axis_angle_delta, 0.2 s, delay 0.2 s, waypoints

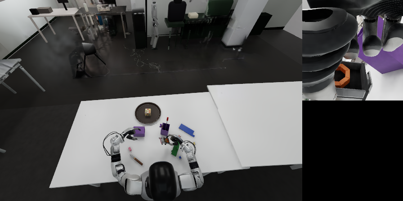R 296 -99 104, -4 90 -43, -97 -13 -19, 39, tips -8 -76 133, -9 -128 132, 4 -79 86, 19 -84 84, 33 -87 74. L 318 136 199, -18 -77 -61, 90 -38 21, 59, tips -17 63 138, -18 136 134, -1 79 85, 14 83 83, 28 83 77. Camera -73 42 1062, 64 -2 -77, -6 -100 -2

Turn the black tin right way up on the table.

right position: -0.7 0.8 0.0; rotation: 0.77 0.56 -0.29 11.9; gripper: 0.0; thumb: 0.0 0.1 0.0; index: 0.0 0.0 0.0; middle: 0.0 0.0 0.0; ring: 0.0 0.0 0.0
left position: -1.2 -0.8 -0.9; rotation: -0.81 0.52 0.26 11.0; gripper: 6.3; thumb: 0.0 0.0 0.0; index: 0.0 0.0 0.0
